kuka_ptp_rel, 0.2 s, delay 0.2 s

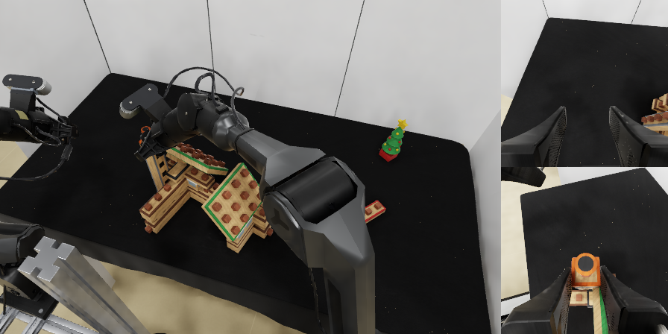R joints 56 114 -92 25 34 -38, 270 161 219, 17 68 -71, 97 -24 0, 30. L joints 13 46 -31 -5 36 7, 232 353 226, 65 12 -75, 18 -98 0, 49. Camera -133 -193 736, 60 20 -77, 32 -95 0

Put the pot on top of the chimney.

R: PTP_REL {A1 0.01, A2 1.33, A3 0.94, A4 -0.12, A5 1.00, A6 -0.68}
R: GRIP(0.0)
L: GRIP(48.9)
